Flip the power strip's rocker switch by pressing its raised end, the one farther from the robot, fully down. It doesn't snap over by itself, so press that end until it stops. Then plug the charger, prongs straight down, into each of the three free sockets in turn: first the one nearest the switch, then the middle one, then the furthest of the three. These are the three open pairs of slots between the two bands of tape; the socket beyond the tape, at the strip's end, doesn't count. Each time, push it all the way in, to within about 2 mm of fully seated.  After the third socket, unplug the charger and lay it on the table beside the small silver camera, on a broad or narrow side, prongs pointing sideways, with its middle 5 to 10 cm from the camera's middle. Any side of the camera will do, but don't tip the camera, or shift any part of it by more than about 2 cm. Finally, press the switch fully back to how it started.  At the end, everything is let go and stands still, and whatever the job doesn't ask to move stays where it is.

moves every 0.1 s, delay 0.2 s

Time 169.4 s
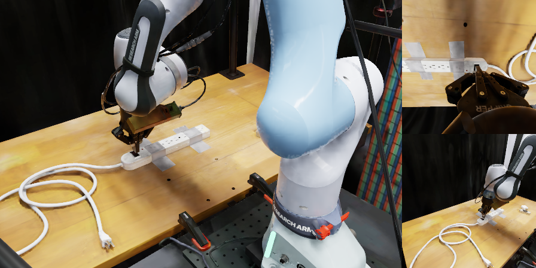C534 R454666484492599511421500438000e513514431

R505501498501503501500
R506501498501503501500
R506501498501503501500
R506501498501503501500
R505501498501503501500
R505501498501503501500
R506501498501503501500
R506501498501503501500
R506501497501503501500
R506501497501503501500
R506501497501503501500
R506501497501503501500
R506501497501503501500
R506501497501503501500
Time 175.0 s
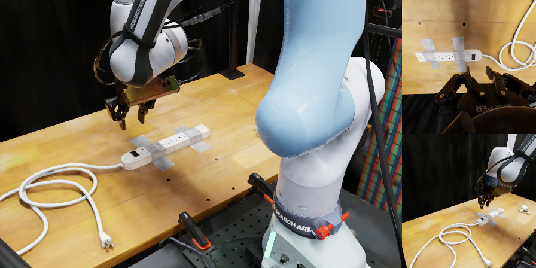C534 R454645484490598515419500441057e525504420

R506499494498498499509
R505498495
R504497496
R503496496
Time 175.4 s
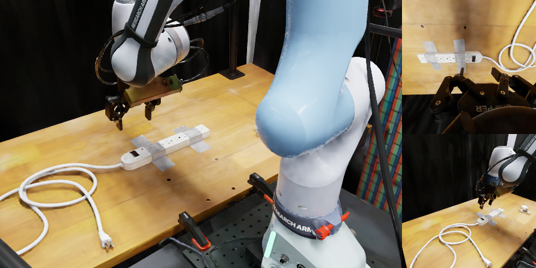C534 R455645483490599514419501441080e526504418

R503496497
R503496497
R503496497
R503496497
R503496497
R503496497
R503496497
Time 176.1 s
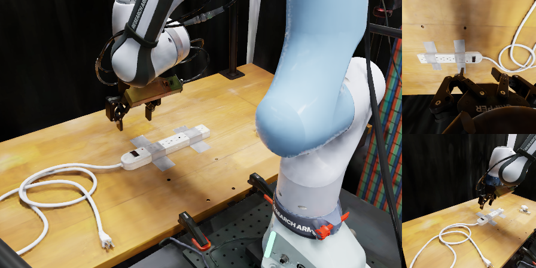C534 R455646482490599514420501441080e526503418

R502497497
R502498498
R501499498
hold
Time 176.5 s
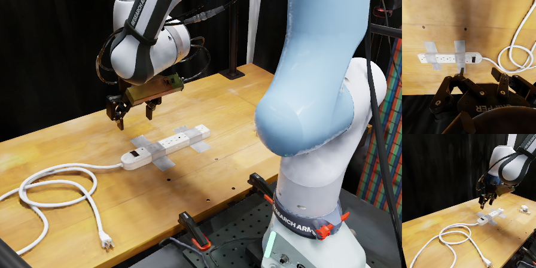C534 R456645482491599513420500440080e527503418

hold
hold
hold
hold
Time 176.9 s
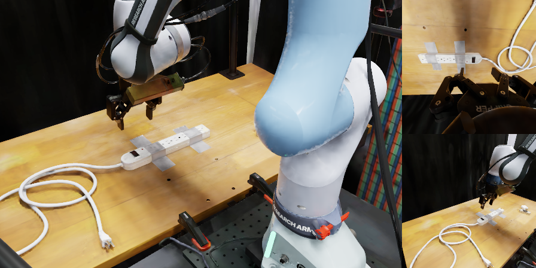C534 R456644482491599513420500440080e527503417

hold
hold
hold
hold
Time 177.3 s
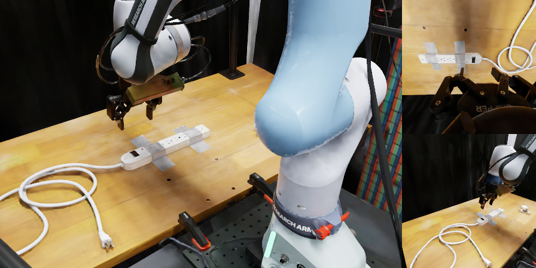C534 R456644481491599513420500440080e527503417

hold
hold
hold
hold
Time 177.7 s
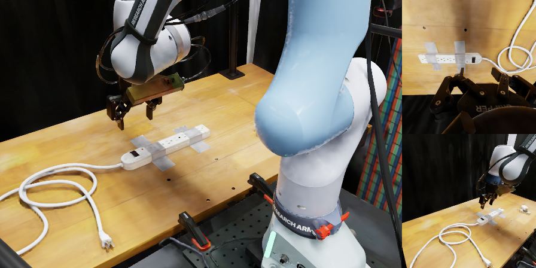C534 R456644481491599513420500440080e527503417

hold
hold
hold
hold
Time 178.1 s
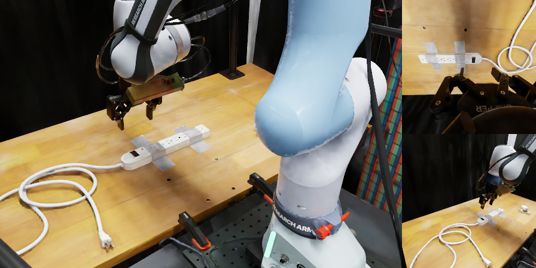C534 R456644481491599513420500440080e527503417

done
